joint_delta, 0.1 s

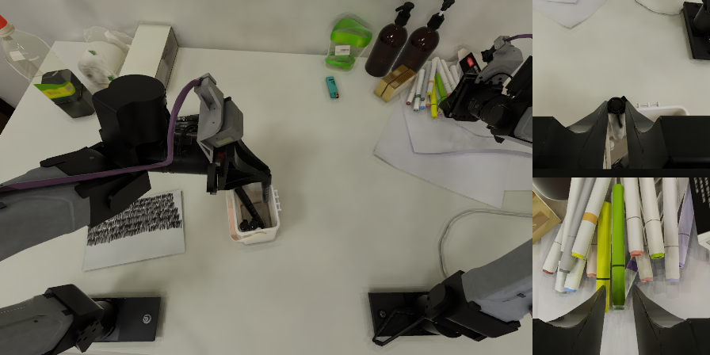R joints -25 115 62 19 -17 -11, 477 -480 46, 85 -6 -53, -8 -100 -1, 25. L joints -33 80 42 17 53 13, 229 1 182, 2 -97 -22, -100 -4 8, 16. Camera 53 0 564, 39 -1 -92, -2 -100 1

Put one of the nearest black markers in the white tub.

R500500500500500500499 L501522475516500504484
